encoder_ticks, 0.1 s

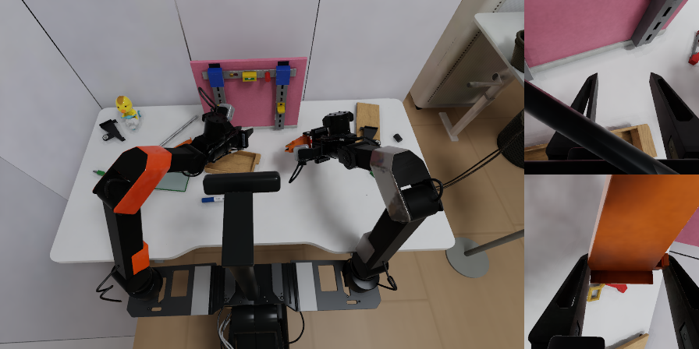R joints 16 96 -51 -5 12 -88, 377 -194 81, 64 40 -66, 67 13 73, 55. L joints -40 112 -68 -21 6 -17, 412 5 120, 73 -51 -45, -45 -86 25, 42. Camera -147 -32 806, 49 -1 -87, -5 -100 -1
2230,3143,1467,1988,2185,1042,55,1589,3323,1275,1806,2117,1857,42

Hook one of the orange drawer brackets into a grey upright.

2221,3250,1525,1671,2343,1053,42,1580,3333,1271,1804,2113,1856,43
